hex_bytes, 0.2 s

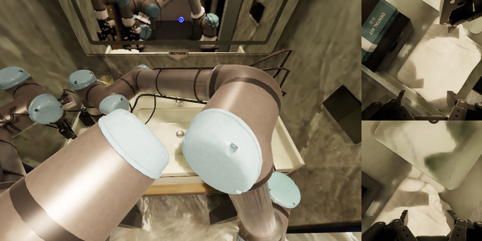R -308 626 390, -2 100 -2, 61 0 -79, 71. L -471 595 378, -1 100 6, 60 5 -80, 77. Camera 751, 2 80 60, 100 -2 0

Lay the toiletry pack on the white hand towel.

80C7EE7E67F87E282B2DD8177F67727FF7C5837000
